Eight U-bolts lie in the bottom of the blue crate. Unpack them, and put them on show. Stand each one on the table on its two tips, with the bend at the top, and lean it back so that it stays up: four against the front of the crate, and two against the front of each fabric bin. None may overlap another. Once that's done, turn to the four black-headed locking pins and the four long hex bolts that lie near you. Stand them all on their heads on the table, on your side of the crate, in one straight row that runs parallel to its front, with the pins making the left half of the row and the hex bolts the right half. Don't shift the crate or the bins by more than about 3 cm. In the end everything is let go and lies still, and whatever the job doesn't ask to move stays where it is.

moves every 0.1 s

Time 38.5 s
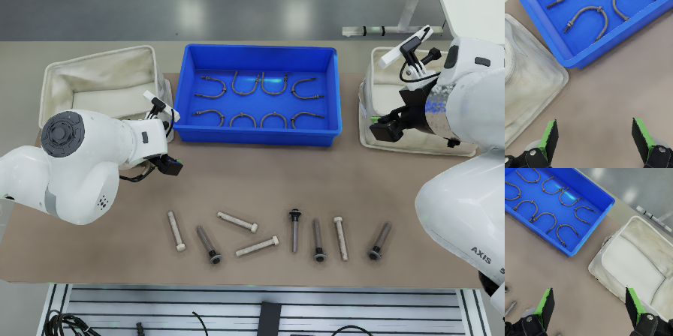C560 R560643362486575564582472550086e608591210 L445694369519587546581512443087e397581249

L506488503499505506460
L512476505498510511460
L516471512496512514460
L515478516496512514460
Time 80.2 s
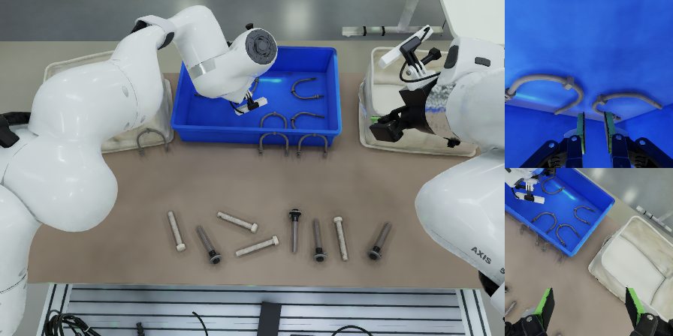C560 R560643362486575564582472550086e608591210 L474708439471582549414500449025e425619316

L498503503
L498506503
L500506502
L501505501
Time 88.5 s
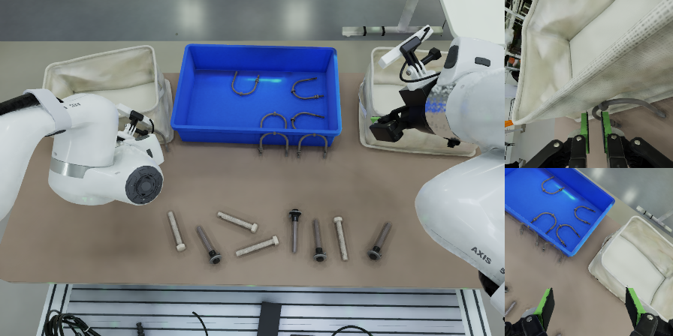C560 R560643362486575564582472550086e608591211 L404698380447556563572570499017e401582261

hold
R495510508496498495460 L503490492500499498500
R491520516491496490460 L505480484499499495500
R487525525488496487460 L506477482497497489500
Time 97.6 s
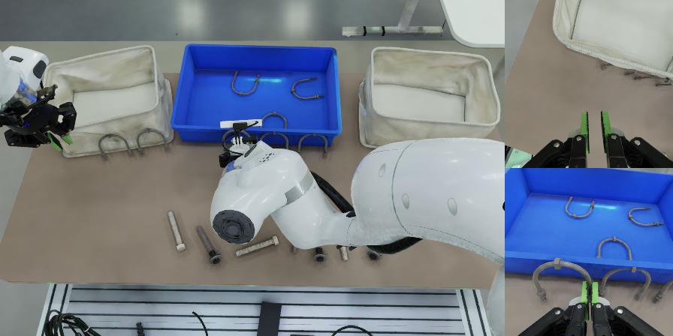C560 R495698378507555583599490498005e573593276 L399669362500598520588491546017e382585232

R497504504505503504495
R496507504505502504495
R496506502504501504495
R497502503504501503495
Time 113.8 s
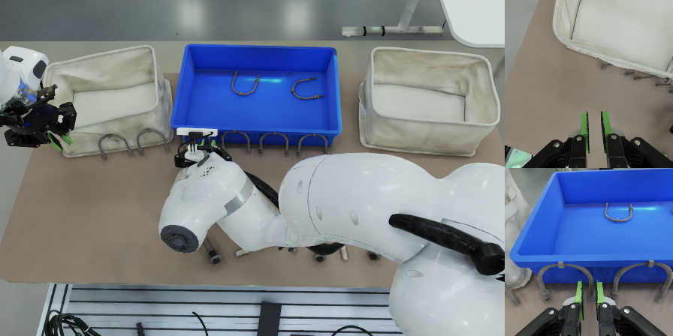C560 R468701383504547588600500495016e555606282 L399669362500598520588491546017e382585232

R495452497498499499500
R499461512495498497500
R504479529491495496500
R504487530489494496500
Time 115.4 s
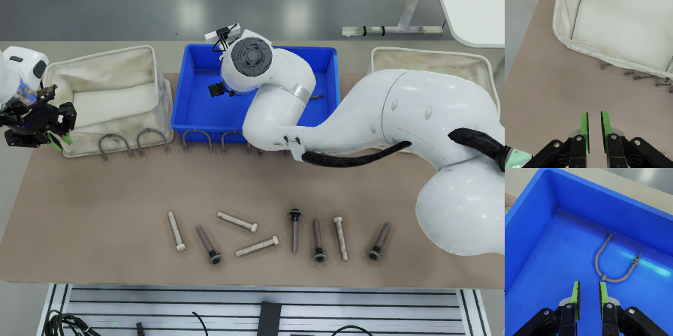C560 R483697422483581556592493539024e573615307 L399669362500598520588491546017e382585232

R501508511495493500500
R505511517494493501500
R503507512497496501500
R498503506497497501500
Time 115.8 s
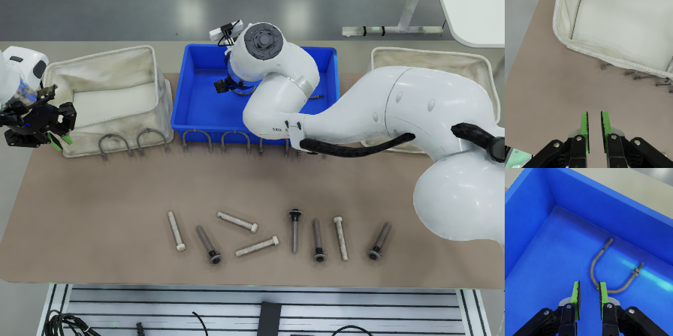C560 R484701427479584549589496546024e575621312 L399669362500598520588491546017e382585232

R497502505497497501500
R500505509497496501500
R500505509498496501500
R498502505498497501500
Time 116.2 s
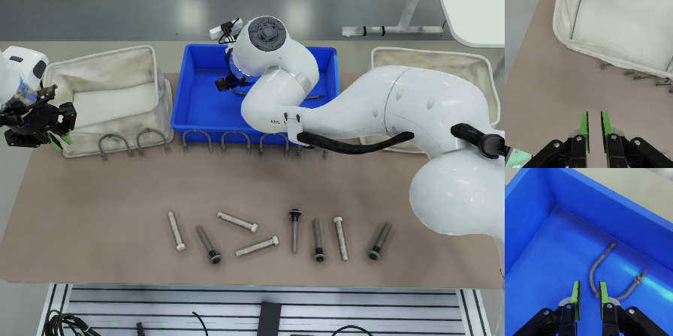C560 R484703430476586546587497549024e575624314 L399669362500598520588491546017e382585232

R498501505498498501500
R500503506498498501500
R499503506498497501500
R499500503
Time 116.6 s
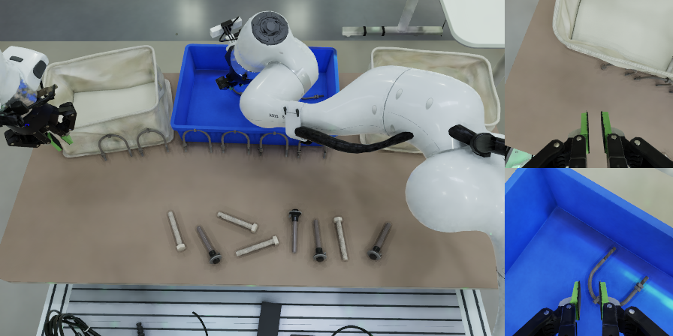C560 R483705432474587543585499552024e575628316 L399669362500598520588491546017e382585232

R499498501
hold
hold
hold
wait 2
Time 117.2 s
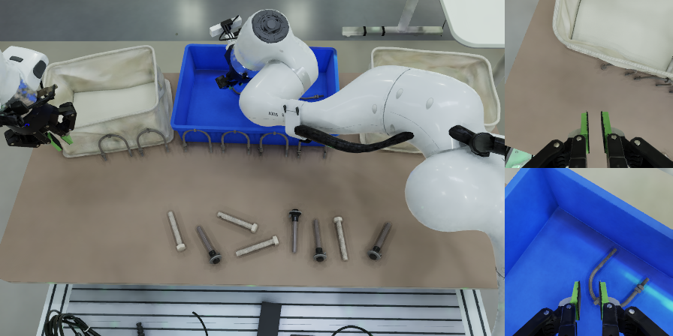C560 R483704432474587543585500553024e575629317 L399669362500598520588491546017e382585232

hold
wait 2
R499506502
R499510504
R498512506
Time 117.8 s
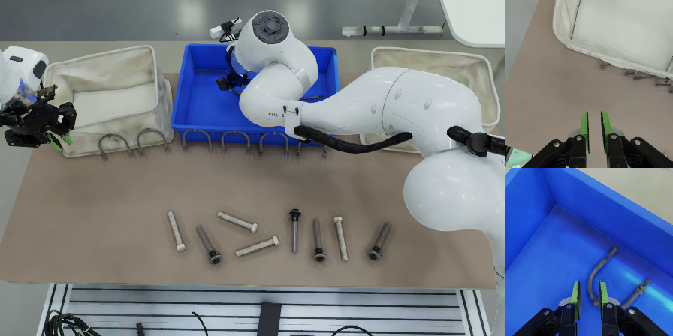C560 R483707432474587542585500553024e575630317 L399669362500598520588491546017e382585232

R498505505
R498503503
R498504503
R498507503
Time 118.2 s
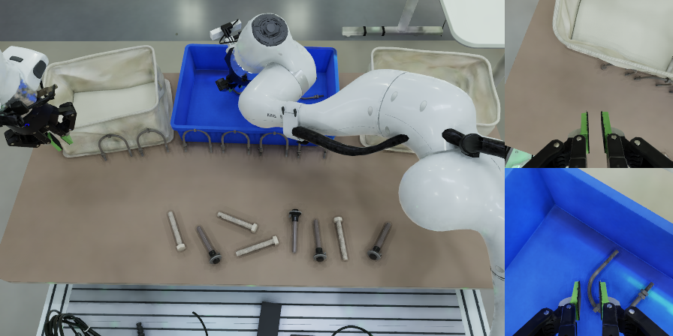C560 R483709433474587542585500553024e574632318 L399669362500598520588491546017e382585232

R498506503
R499505502
R500504502500501500475
R499504502501501500475
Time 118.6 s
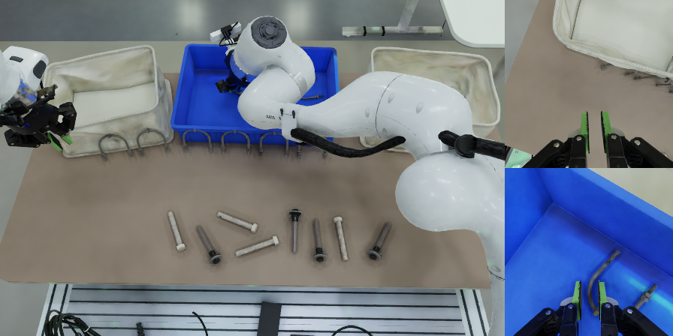C560 R482711434474587542585500553016e574634318 L399669362500598520588491546017e382585232

R499502502501501500478
R499501501501500500488
R500501501500500500495
R500501501500500500495
R500491501500500500495
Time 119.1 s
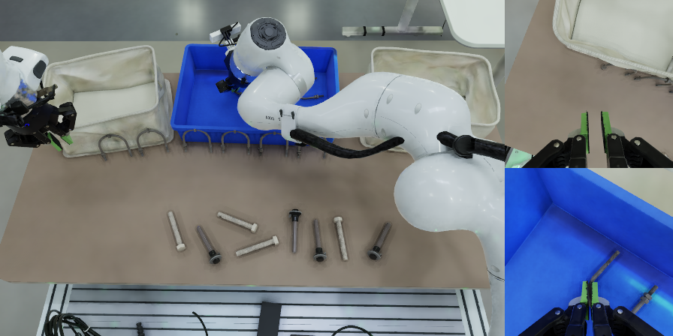C560 R482711434474587542585500552004e574633318 L399669362500598520588491546017e382585232

R500480501
R504477491502495494495
R509483481505490488495
R512489477506488485495
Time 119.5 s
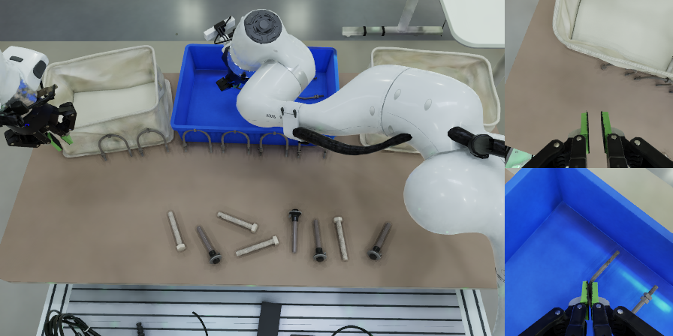C560 R484703430479587544579488560004e575626315 L399669362500598520588491546017e382585232

R514489480505488486495
R515488481504489486495
R515488480505489486495
R515489480505488486495
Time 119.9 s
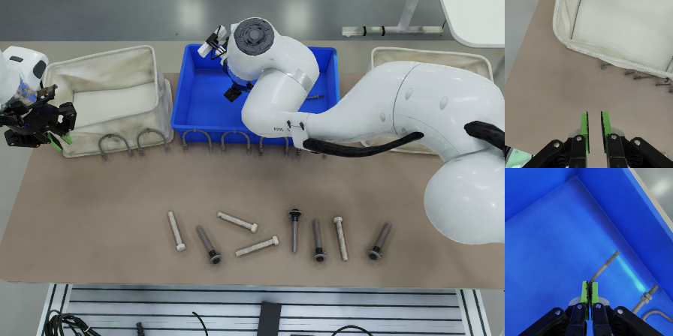C560 R490698422489587548562468572004e577616309 L399669362500598520588491546017e382585232

R516489481504488486495
R517489481503489485495
R517488481503489485495
R516488481502488486495
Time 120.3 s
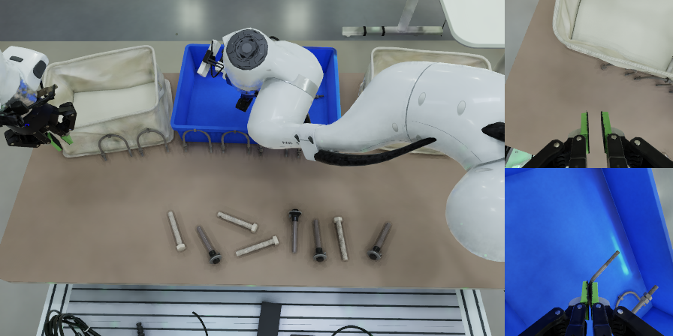C560 R497694414500586551540454579004e578607302 L399669362500598520588491546017e382585232

R517489481502488486495
R518490482502488486495
R518490481502488485495
R519489481501488485495
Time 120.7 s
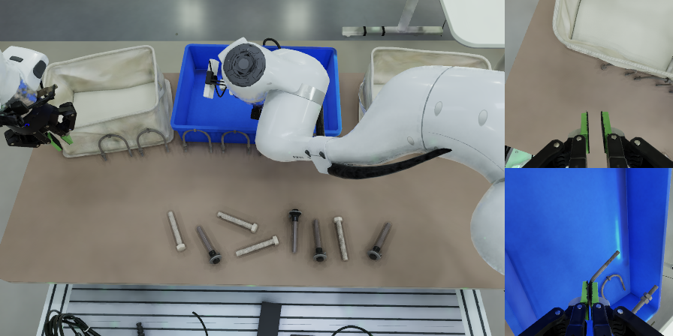C560 R504689407508584554514446583004e580600295 L399669362500598520588491546017e382585232

R519489482501489485495
R519489482501489486495
R520491482500488486495
R521491482499488485495
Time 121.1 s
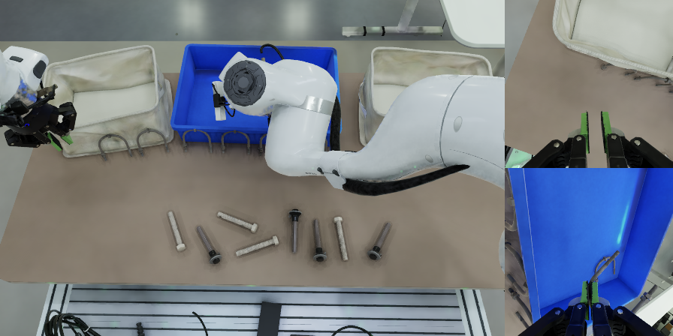C560 R510686400516581556490445583004e582595288 L399669362500598520588491546017e382585232

R521490483500488485495
R519490482500489485495
R521491482499489486495
R523492483498489485495
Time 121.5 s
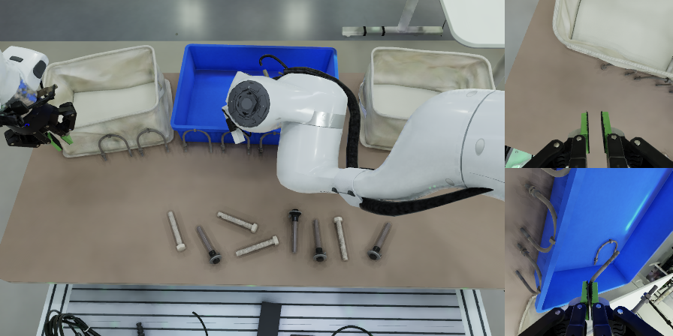C560 R520682392524577559461452579004e585590278 L399669362500598520588491546017e382585232

R523492484498488485495
R523493483498488485495
R523492483498488486495
R524493484498489486495
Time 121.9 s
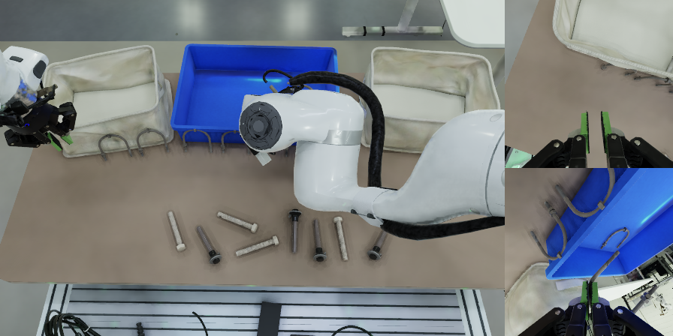C560 R528679386530574561441464572004e587586270 L399669362500598520588491546017e382585232

R524494485497489486495
R524495486497489485495
R525495486497488485495
R526496486497488486495
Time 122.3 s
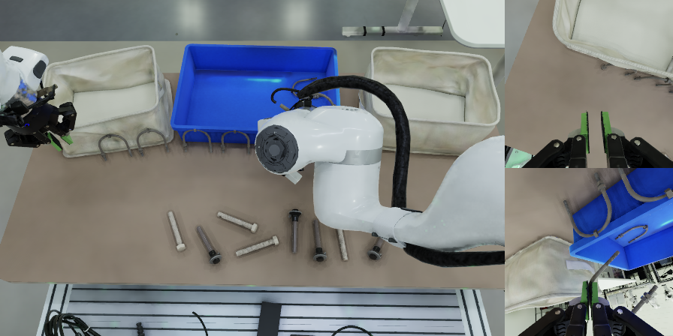C560 R540677380536568563422485560004e590583259 L399669362500598520588491546017e382585232

R527497486496489486495
R528498488496489486495
R527499489496489486495
R528501490496489486495
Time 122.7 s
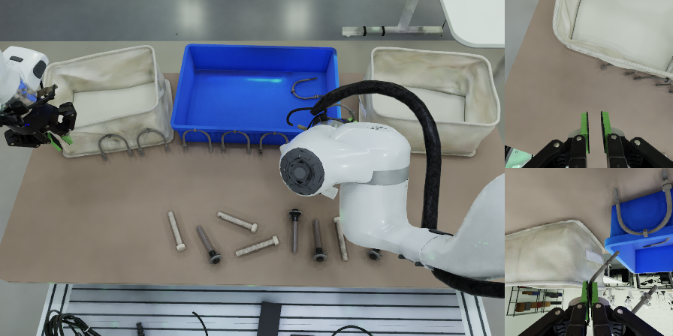C560 R551677375540564565412507547004e592582250 L399669362500598520588491546017e382585232

R528502490495489485495
R528504492495489485495
R528505494495490486495
R528508496495489486495
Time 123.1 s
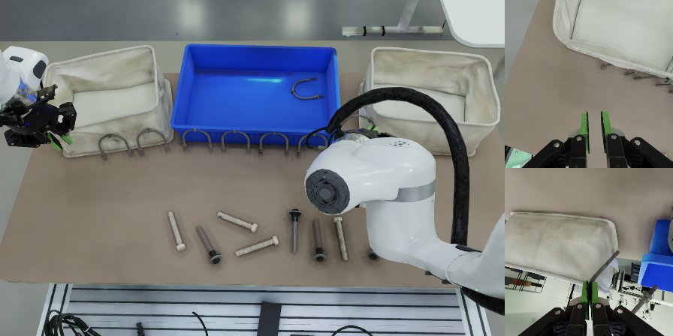C560 R563679372544560567410531531004e594582244 L399669362500598520588491546017e382585232

R527510497495489486495
R527513499495490486495
R525515501494490485495
R520516504495491487495
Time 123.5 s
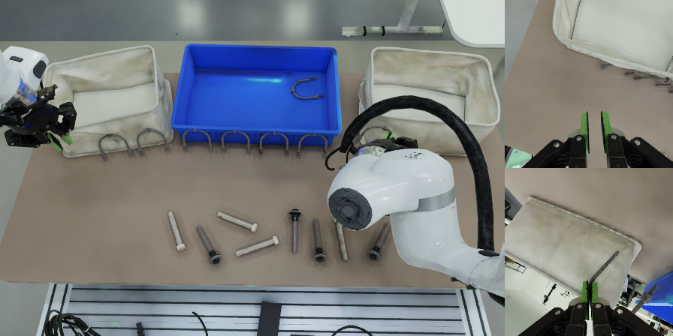C560 R574685371546556569416552515004e595582243 L399669362500598520588491546017e382585232

R516516505496492489495
R512513505497494491495
R506507503498497496495
R503505503498497496495
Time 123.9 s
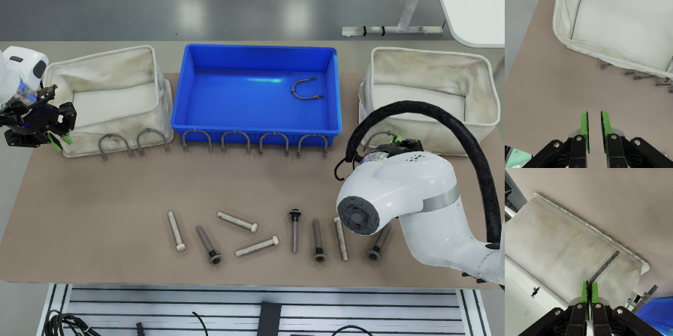C560 R578690373547554570421561506004e595582247 L399669362500598520588491546017e382585232

R503506504498497495495
R505508504499497496495
R503507504499498497495
R503505503499498497495
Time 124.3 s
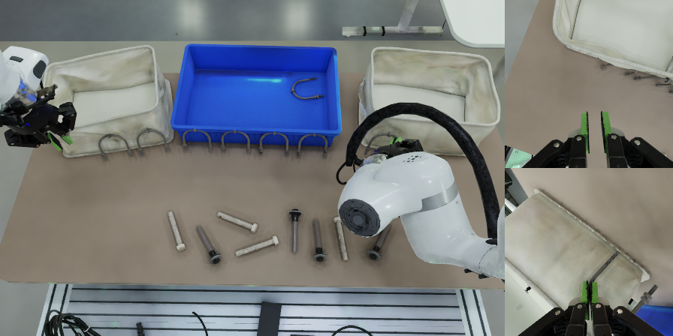C560 R580693374547553571425566502004e594582250 L399669362500598520588491546017e382585232

R503506503498498496495
R503505504499497496495
R502504503499498498495
R502502502
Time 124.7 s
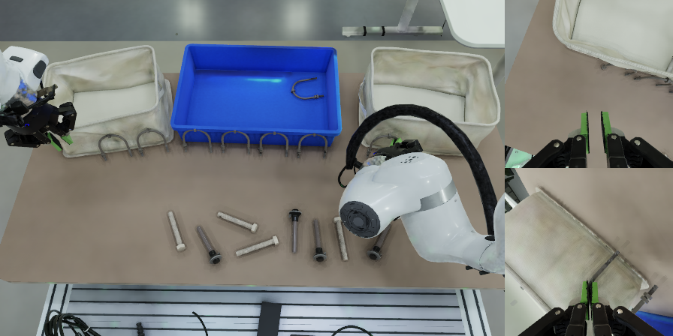C560 R581695375548552571428569498004e594582253 L399669362500598520588491546017e382585232

R500500501
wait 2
R500502502
R501504504500501499495
R501504504
R500504504
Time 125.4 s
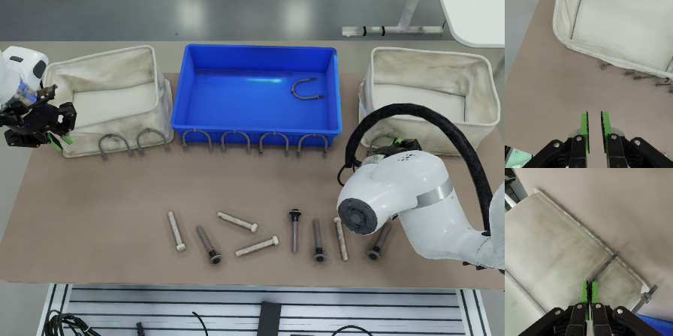C560 R581696376549552570428569498004e594582256 L399669362500598520588491546017e382585232

R500504503
R501504502
R500504503
R500503503
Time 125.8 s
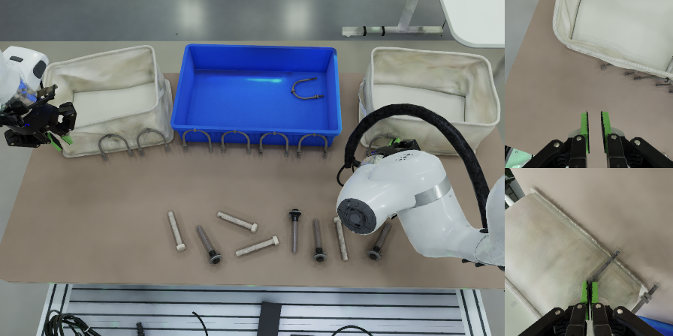C560 R581698377549552570428569498004e594583258 L399669362500598520588491546017e382585232

R500504502
R500504501
R500503500
R500505500
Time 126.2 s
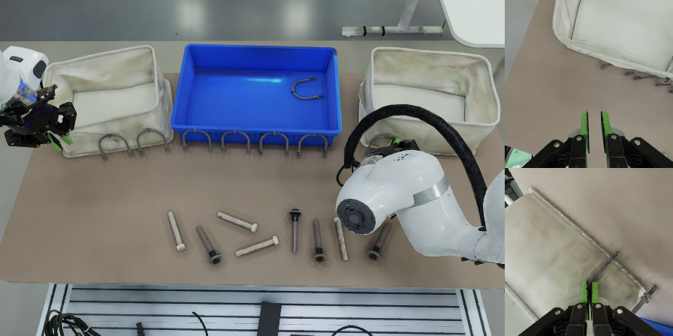C560 R581698377549551571428570499004e594583259 L399669362500598520588491546017e382585232

R500506499
R500500500
hold
hold
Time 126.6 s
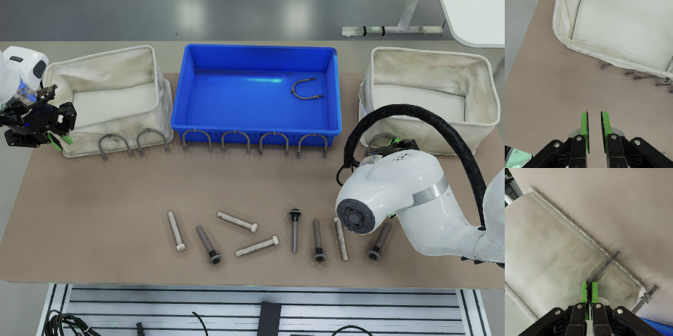C560 R581698377549551571428570499004e594583259 L399669362500598520588491546017e382585232

hold
R500500500501500500514
R500501500501500500512
R500501500500500500511
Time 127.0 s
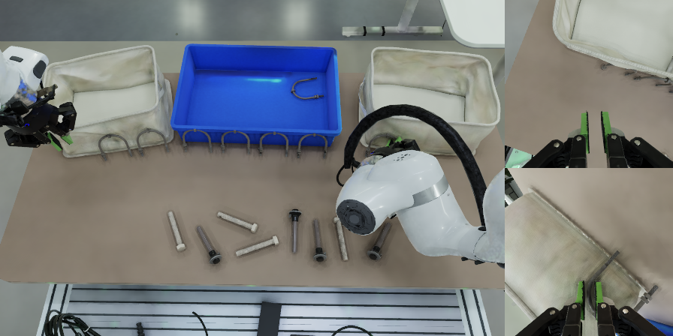C560 R581698377549551571428569499014e594583259 L399669362500598520588491546017e382585232

hold
hold
hold
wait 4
R489494494
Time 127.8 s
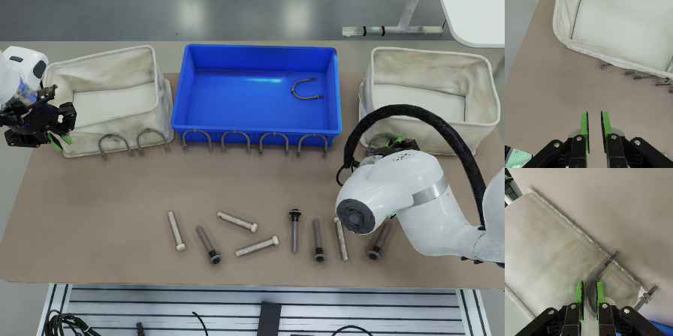C560 R580699377549552571428569499016e594583258 L399669362500598520588491546017e382585232

R477488489499500502500
R469482490497502508500
R471482495494504513500
R472486503493504514500
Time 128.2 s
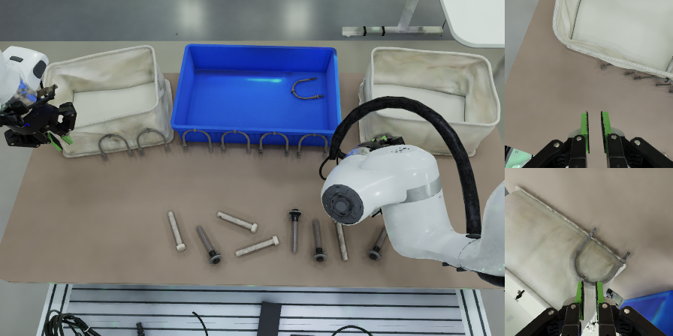C560 R568692375543561566419559498016e593582253 L399669362500598520588491546017e382585232

R471488505493503514500
R470490508494504513508
R471490512494504513508
R471494515494504512506
